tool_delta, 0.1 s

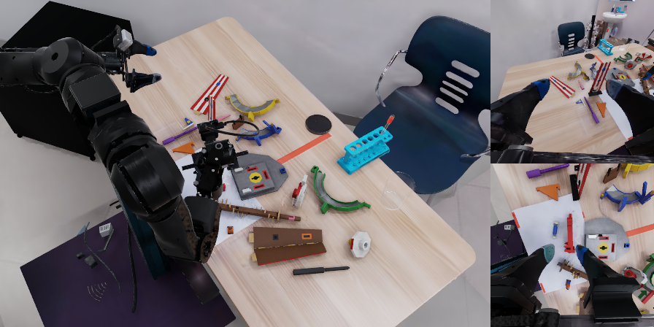R -75 977 679, -12 87 47, 96 -2 29, 37. L -233 858 926, 94 24 23, 24 0 -97, 94. Camera 1094, 1 82 57, 100 -1 0

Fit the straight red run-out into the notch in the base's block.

R504506512503494498499 L497501499499498501500
